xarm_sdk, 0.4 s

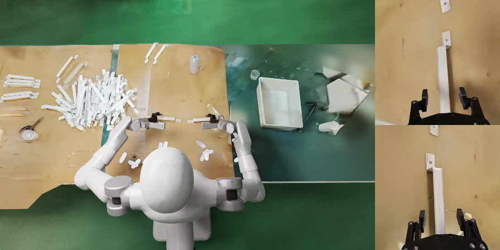R 462 -201 72, 44 51 -74, 85 3 53, 53. L 478 129 72, 42 -53 -74, -85 6 -53, 53. Camera 11 -50 1308, 32 -1 -95, -2 -100 0
right.set_servo_cartesian([461.8, -200.5, 72.5, 144.4, -24.9, 109.0])
right.set_gripper_position(638)
left.set_servo_cartesian([477.9, 129.0, 72.3, -144.6, -24.9, -111.0])
left.set_gripper_position(644)

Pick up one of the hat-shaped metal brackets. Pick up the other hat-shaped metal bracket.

right.set_servo_cartesian([466.8, -199.3, 65.9, 144.4, -24.8, 109.0])
right.set_gripper_position(622)
left.set_servo_cartesian([482.3, 127.9, 65.2, -144.6, -24.9, -111.2])
left.set_gripper_position(627)
